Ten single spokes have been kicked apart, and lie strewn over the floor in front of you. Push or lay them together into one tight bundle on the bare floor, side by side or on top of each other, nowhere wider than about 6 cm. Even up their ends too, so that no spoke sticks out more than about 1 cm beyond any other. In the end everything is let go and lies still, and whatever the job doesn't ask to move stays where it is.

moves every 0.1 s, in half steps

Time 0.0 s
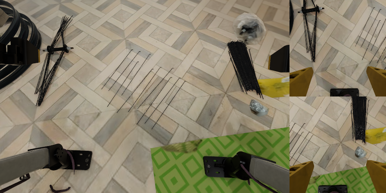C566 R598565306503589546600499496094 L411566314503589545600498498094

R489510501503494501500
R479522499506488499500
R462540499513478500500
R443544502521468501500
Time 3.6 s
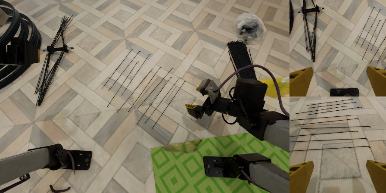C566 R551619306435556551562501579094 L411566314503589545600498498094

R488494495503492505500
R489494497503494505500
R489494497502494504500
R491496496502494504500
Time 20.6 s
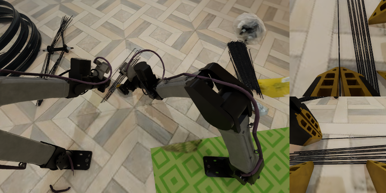C566 R470636341424547545551500586094 L451636339533575557587500450002

L497508508493494504499
L493508504493494504499
L491508500493494504499
L491508500493494504499
L490508498493494504499
L490508498493494504499
L490508498495494503499
L491508500495494503499
L490508498493494504499
L490508498493494504499
L490508498493494504499
L490508498495494503499
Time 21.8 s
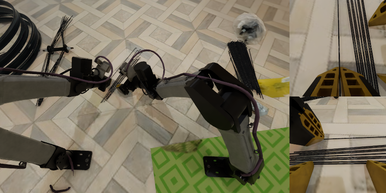C566 R470636341424547545551500586094 L452636340533576557587500450002

L490508498495494503499
L491508500495494503499
L491508500495494503499
L491508500495494503499
L490508498495494503499
L492508497495494503499
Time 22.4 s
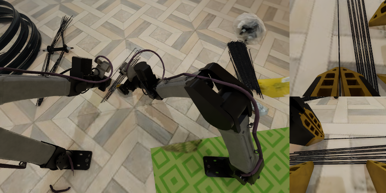C566 R470636341424547545551500586094 L452636340532576557587500451002

L492508497495496503499
L492508497495496503499
L492508497495496503499
L492508497495496503499
L492508497495496503499
L492508497495496503499
L491508496495496503499
L491508496495496503499
L493508495495496503499
L493508495496496502499
L491508496496496502515
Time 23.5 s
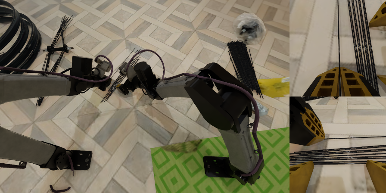C566 R470636341424547545551500586094 L452636340532576556587499451003

L491508496496496502515
L493508495496496502511
L491508496
L491508496
L491508496
L491492496
L491478496
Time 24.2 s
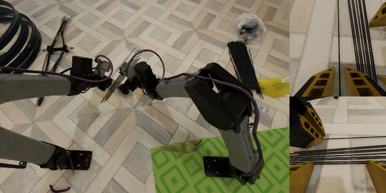C566 R470636341424547545551500586094 L452636340532576556587499451015

L489450492
L486420489497498504500
L486410494
L479400495
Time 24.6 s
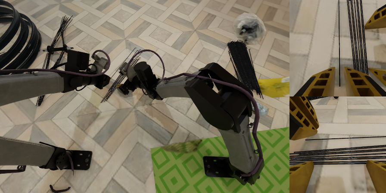C566 R470636341424547545551500586094 L450628339530579554588499452015

L467408483503500501500
L457410473
R499502498 L457404473498504501540
R497504499 L460400471500506500540
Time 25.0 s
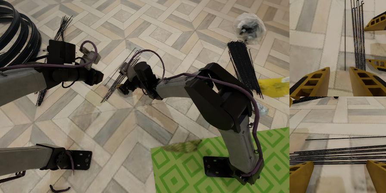C566 R470636341424547545551500586094 L443616336527580554589500455044

R496506502 L463404467498506501540
R496506502 L476430470500508500540
R491508505498500496500 L476432467499508498530
R486510507 L471428465499508498511
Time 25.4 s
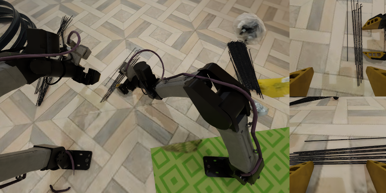C566 R469636342424546545551500586094 L437607332526582551589500455093

R482512509 L464410465499508498500
R486514503497502495500 L477418473504508498500
R485514501497502495500 L481424472504508498500
R483514502496502493500 L484438468501510497500
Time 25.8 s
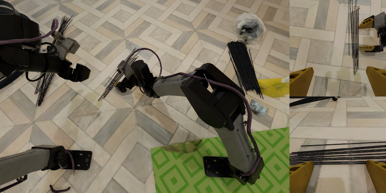C566 R467636344424545546552500586094 L432597329525583550589500455093

R481514503496502493500 L480438470501508497500
R485514501495502494500 L483436475505508497500
R489514497495500494500 L491440478505508497500
R491514496496500493500 L494450480507508496500
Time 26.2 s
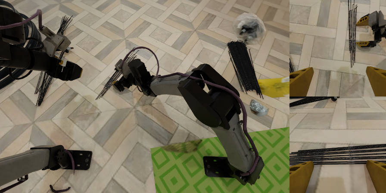C566 R464636346424546547552500585094 L428591327525584548589499455093

R493514495496500493500 L496454484507506496500
R493514495496500493500 L497458486507506496500
R493514495497500495500 L498456487510506497500
R493514495497500495500 L497454490510506497500
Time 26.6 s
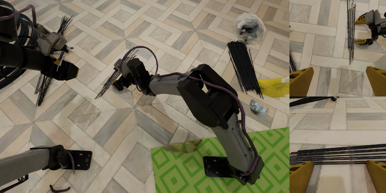C566 R463636346425546547553500585094 L427589325525585546589499454093

R493514495497500495500 L497456490510506497500
R495514494497500495500 L498454492512506496500
R496514493496500493500 L501462493512506496500
R498514492496500493500 L504466495512506496500
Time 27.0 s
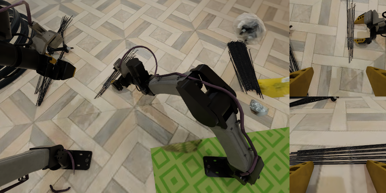C566 R463636347425546547553500585094 L426587324525585546589499454093

R498514492497500495500 L505468497512506496500
R498514492497500495500 L504468500512504496500
R498514492 L504468500512504496500
R497514490497500495500 L504468500512504496500
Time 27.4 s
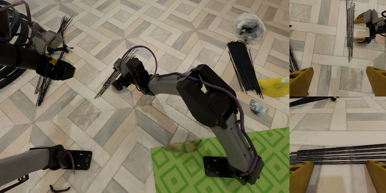C566 R463636347425546547553500585094 L426587324525586545589499454093

R498514492497500495500 L504468500512504496500
R498514492497500495500 L504470500512504496500
R498514492497500495500 L505470502512504496500
R498514492497500495500 L505470502512504496500
R498514492497500495500 L504470500512504496500
R498514492 L505470502512504496500
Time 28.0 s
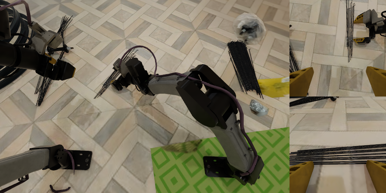C566 R462636347425547547553500585094 L426587324525586545589498454093

R500514491 L505470502512504496500
R500514491 L505470502513504495500
R503514492 L505470502513504495500
R503514492 L505470502512504496500
R503514492 L505470502512504496500
R503514492 L505470502512504496500
R503514492 L505470502512504496500
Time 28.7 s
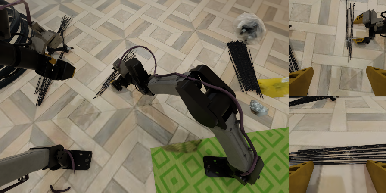C566 R462636347426547548554499584094 L426587324525586545589498454093

R503514492 L504472503512504496500
R503514492 L503474501512504496500
R501514493 L502480499510504497500
R503514492 L503486501508502498500
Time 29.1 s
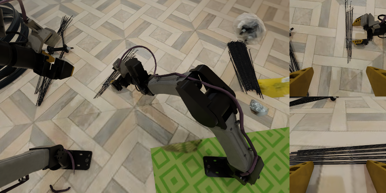C566 R462636347426547548554499584094 L426585324526584547588499453093

R503514492 L503490501506502499500
R503514492 L503490501
R501514493 L502492504
R503514492 L502492504
R504508487 L502492504
R508502480499496498500 L501492502
R499496453504496498500 L501492502
R489490429506494499500 L502492504
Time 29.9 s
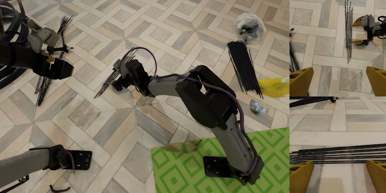C566 R462636345425545549554498584094 L426584324527584548588499453093

R474488410505494497500 L502492504
R460486404508492498500 L502492504
R454488406508494498500 L502494504
R472488436508496498500 L502494504
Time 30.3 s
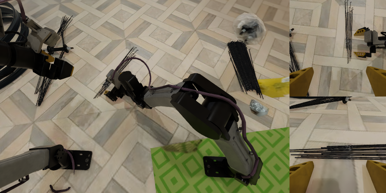C566 R455635331424543548551495586094 L426584324527584548588499453093

R474488441508498498500 L502494504
R474488439508498498500 L502494504
R467486427508498498500 L502494504
R473488438508496498500 L502494504
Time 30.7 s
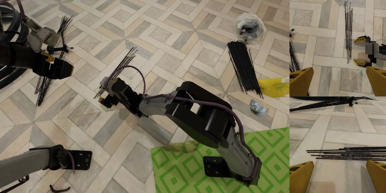C566 R449635322423540550551492586094 L426584324527583548588499453093

R464492451505496497500 L501496502
R460494471505498497500
R468496485
R465500502503500501500
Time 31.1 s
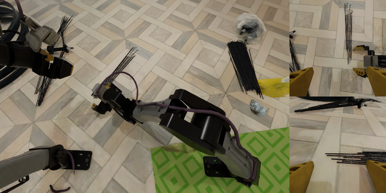C566 R443634315422540548549491587094 L426583324527582550588500452093

R472504516
R472506525501500502500
R481510525
R487510522499500498500
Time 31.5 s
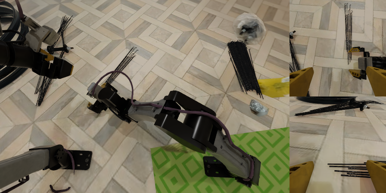C566 R437634317421538548549492587094 L426583324527582550588500452093

R496512518
R498514519
R498514521498502496500
R496516522
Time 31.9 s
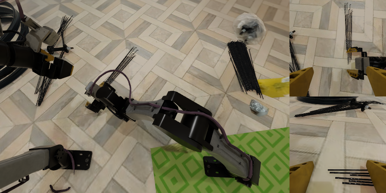C566 R435634318420538547548493587094 L426583324527583550588500452093

R496518522
R501516520
R507516519
R513516516
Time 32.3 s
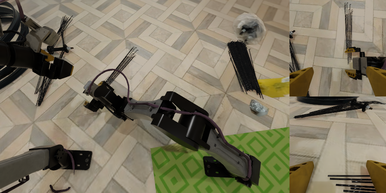C566 R433635318420538547548493587094 L426583324527583549588500452093

R513516516
R512516514
R512516514
R513516516
R513516516
R514516520
R515514526
R524514542497502495500
R529512553
R540512569
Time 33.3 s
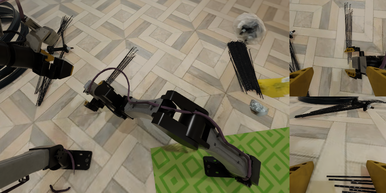C566 R433635320419539545546494588094 L426583324527583549588500452093

R552512584500504496500
R554510589503506496500
R554510587503504496500
R551510582503504496500
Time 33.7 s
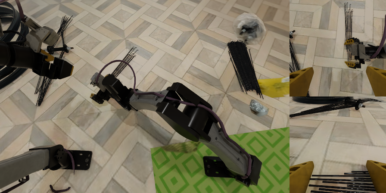C566 R439635330420539545547495588094 L426583324527583549588500452093

R550510576503502496500
R541508562503504496500
R538508557504504495500
R536508553504504495500
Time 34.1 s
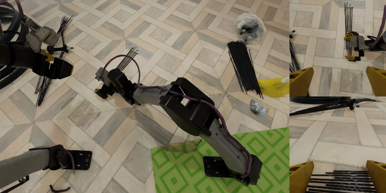C566 R442635336419539544546496588094 L426583324527583549588500452093

R535508552503504496500
R536508553503506496500
R534508548503506496500
R533504546503506496500
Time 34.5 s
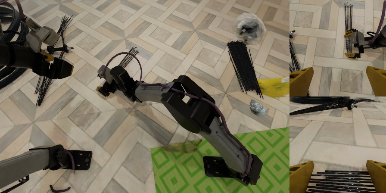C566 R444635339419539544546496589094 L426583324527583549588500452093

R534498548504506498500
R532494544504506498500
R529492539504506500500
R524492535504506500500
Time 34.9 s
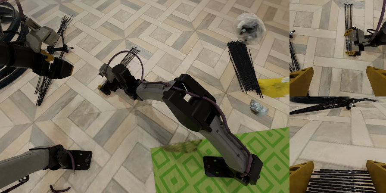C566 R445635340419539543546496589094 L426583324527583549588500452093

R523492531504506500500
R523492531506508499500
R521492532506508499500
R521490532504506500500
R523492531504506500500
R523492531506508499500
R523492531506508499500
R523492531504508500500
R521492532504506500500
R521492532506508499500
R521492532506508499500
R523492531506508499500
R523492531504506500500
R524492533504508500500
R523492531506508499500
R521492532506506499500
R523492531504506500500
R521490532504508500500
R523492531506508499500
R521492532506506499500
R521492532506506499500
R523492531504506500500
R523492531504508500500
R523492531506506499500
R524494535506508499500
R526498538505508497500
R530500545505508497500
R533502551507508496500
R535502556507510496500
R534502550504510495500
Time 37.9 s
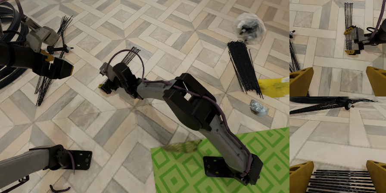C566 R446635343419539544545495589094 L426583324527583549588500452093

R534500550505510497500
R534494550505510497500
R533492546504510500500
R531488543504510500500
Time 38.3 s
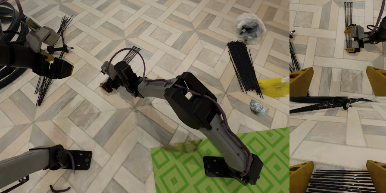C566 R448635344419539544546495589094 L426583324527583549588500452093

R527488540504508500500
R525488536506508499500
R525488536506508499500
R525488536506508499500
R525488536506508499500
R525488536506508499500
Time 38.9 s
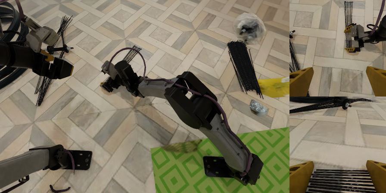C566 R448635345420539544546494589094 L426583324527583549588500452093

R522490534504508500500
R517490525504508500500
R506490512
R499492503
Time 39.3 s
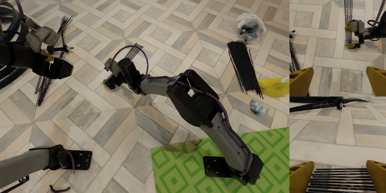C566 R451635349421539547549493587094 L426583324527583549588500452093

R497492499
R497492499
R491488491
R486486482505502502500
R479470468507502501500
R475454455510502502500
R480426452511500503500
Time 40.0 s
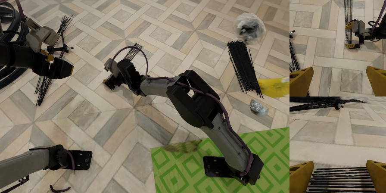C566 R452634349424539551552490585094 L426583324527583549588500452093

R480398447511496508500
R495376455508492512500
R510352470508492516500
R503354483510494520500
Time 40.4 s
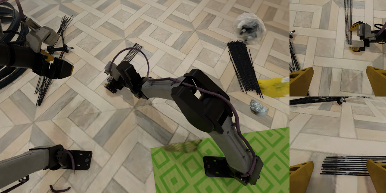C566 R456632343426546550551488585094 L426583324527583549588500452093

R486358489513492525500
R502366499508494525500
R527376500501494520500
R545370504498494519500
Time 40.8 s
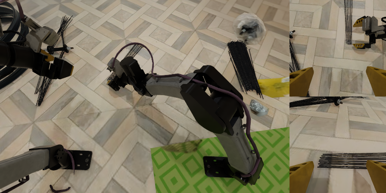C566 R462628344428548550552489585094 L426583324527583549588500452093

R550356510499494521500
R548350507501492520500
R545360500498490519500
R539374493497490517500
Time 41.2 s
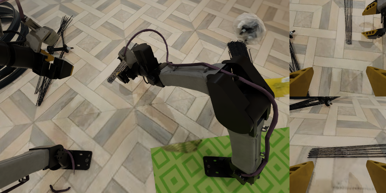C566 R475619349430551550555493583094 L426583324527583549588500452093

R531386491499488516500
R523396488499488516500
R513398486502488517500
R505400484505488518500
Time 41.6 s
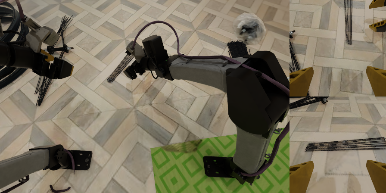C566 R484617351432556547555497583094 L426583324527583549588500452093

R494400483507488519500
R489398483508488520500
R486398485508490520500
R487396488511490521500
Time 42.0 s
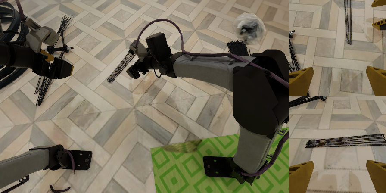C566 R487616351432558545555499584094 L426583324527583549588500452093

R488394490511490521500
R489392492511490521500
R488392490511492521500
R481394489514492522500
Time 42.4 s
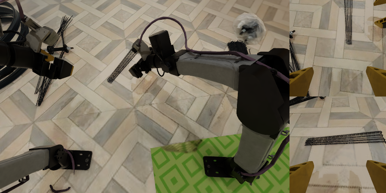C566 R490616351433560544555501583094 L426583324527583549588500452093

R474394489516490523500
R469396489516490523500
R469400489516490523500
R470400490516490523500
R470400490515490524500
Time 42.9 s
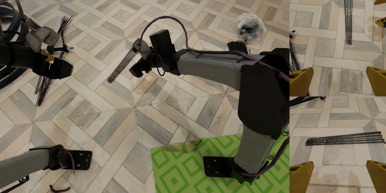C566 R490615351433560544555501584094 L426583324527583549588500452093

R470400490515492524500
R470400490514492522500
R470400490515492521500
R470400490516492523500
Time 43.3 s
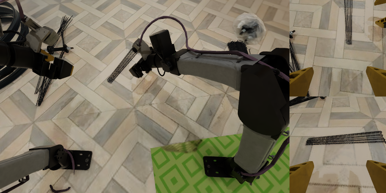C566 R490615351433560543554501584094 L426583324527583549588500452093

R471398492516492523500
R471398492516492523500
R471398492516492523500
R469398491516492523500
R470398493516492523500
R472404494515492521500
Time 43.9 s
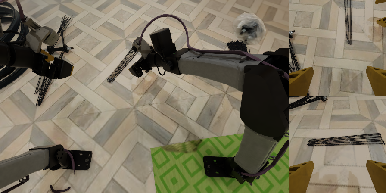C566 R490613350431559543554501584094 L426583324527583549588500452093

R475414495514494520500
R475420495514494520500
R476420497514494520500
R476420497514494520500
R476420497514494520500
R476420497514494520500
R476422497514494518500
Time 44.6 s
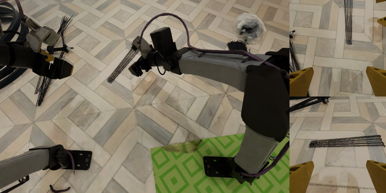C566 R489611350430557543553501585094 L426583324527583549588500452093

R479428498513496516500
R481442498510498515500
R484448499509498513500
R484448499509498513500
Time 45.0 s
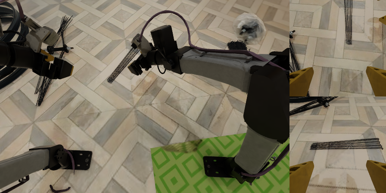C566 R489609351429555544553500585094 L426583324527583549588500452093

R484450499509498513500
R484450499509498513500
R483466506508498512500
R480486514508498512500
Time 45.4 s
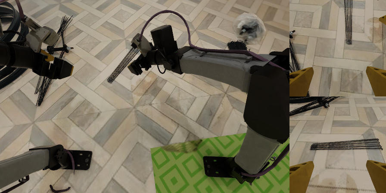C566 R489608351429555544553500585094 L426583324527583549588500452093

R477516530507500510500
R474546540506500508500
R471568544504502507500
R474576547503502505500
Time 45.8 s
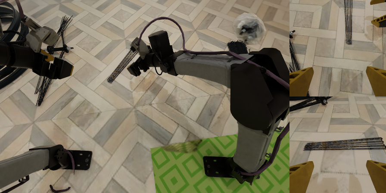C566 R487618354429555544553500585094 L426583324527583549588500452093

R475564553505504506500
R473548557509504509500
R475546556509504509500
R475554551509504509500
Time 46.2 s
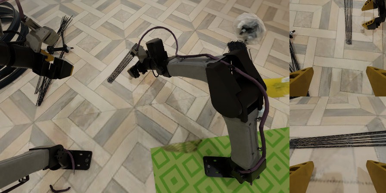C566 R485630361430556545554501584094 L426583324527583549588500452093

R476552541508502507500
R476548532508502507500
R476536528508502507500
R475538526505502506500
